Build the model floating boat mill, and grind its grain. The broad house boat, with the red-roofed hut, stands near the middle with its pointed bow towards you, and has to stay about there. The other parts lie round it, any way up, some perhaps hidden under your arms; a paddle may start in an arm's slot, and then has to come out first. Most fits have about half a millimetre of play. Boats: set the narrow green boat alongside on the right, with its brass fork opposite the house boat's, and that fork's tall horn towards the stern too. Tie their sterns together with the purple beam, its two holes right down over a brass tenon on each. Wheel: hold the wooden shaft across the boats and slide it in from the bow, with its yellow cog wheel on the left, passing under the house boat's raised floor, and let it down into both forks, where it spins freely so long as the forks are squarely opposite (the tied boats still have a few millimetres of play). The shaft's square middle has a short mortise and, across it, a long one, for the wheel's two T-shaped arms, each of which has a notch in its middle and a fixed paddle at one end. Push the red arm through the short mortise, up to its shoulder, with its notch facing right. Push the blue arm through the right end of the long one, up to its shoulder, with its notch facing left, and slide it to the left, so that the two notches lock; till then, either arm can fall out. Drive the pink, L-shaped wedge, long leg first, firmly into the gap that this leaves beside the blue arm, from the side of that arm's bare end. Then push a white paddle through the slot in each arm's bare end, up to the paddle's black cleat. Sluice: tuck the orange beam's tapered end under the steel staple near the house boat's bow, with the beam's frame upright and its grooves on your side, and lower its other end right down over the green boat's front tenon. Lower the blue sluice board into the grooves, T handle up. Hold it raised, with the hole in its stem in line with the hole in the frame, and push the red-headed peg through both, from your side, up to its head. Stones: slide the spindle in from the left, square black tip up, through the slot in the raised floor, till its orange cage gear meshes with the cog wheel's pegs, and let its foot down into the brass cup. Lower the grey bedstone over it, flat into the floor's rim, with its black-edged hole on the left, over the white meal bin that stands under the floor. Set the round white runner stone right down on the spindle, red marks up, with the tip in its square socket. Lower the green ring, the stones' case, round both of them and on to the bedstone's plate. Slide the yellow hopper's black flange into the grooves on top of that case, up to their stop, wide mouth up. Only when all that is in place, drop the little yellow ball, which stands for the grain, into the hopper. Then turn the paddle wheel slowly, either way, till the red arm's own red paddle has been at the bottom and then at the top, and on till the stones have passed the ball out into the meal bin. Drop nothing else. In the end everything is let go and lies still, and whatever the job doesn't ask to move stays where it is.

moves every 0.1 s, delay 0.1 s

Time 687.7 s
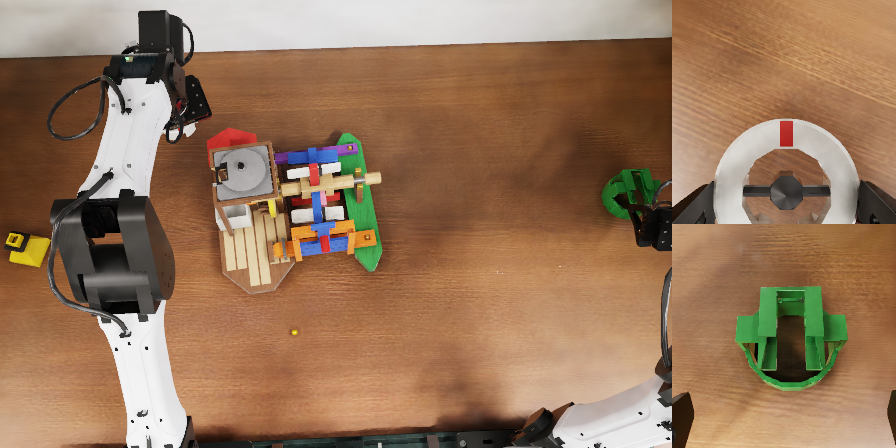C568 R634707340495572569600501505091 L435699379482591537592502539067

L540423481508523499490
L533437488509518499490
L533443484509519498490
L535450475507521499490
L538454468506523499490
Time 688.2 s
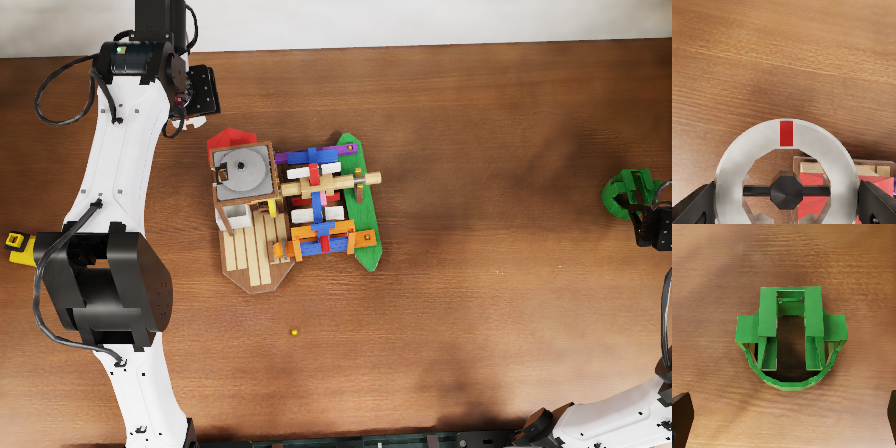C568 R634707340495572569600501505091 L446682370492591541599501517067

L541453468508524498490
L535457473509521498490
L532464472508521498490
L531468471508521498490
L530470474509520498490
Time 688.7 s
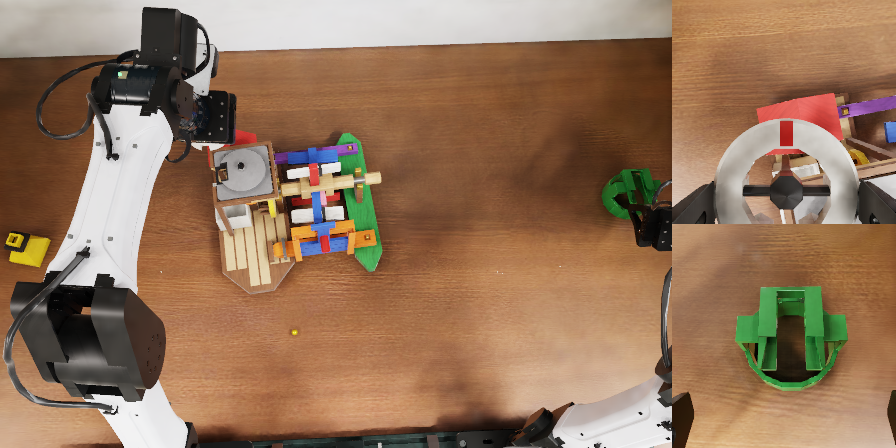C568 R634707340495572569600501505091 L456675358503591542600500494067

L528471477510519498490
L525475481509517498490
L522478483508514498490
L520479487508512498490
L515478493508509497490
